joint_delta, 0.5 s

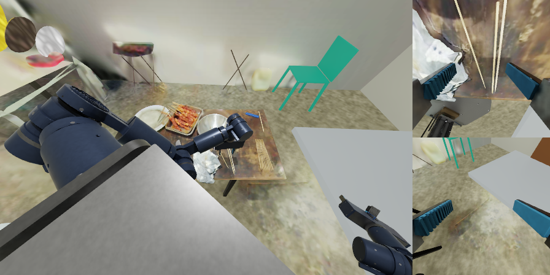R joints 112 -91 72 77 -10 -51 -158, 647 -398 136, 76 2 -65, 2 -100 -1, 92. L joints -110 -119 107 -70 20 98 -71, 509 217 72, 1 -1 -100, 73 -69 2, 76. Torso joints 529. Base. Head 41 56. Camera 133 54 809, 42 37 -83, 66 -75 0

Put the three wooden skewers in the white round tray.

L456524516666453380369501 B500500499 E500500
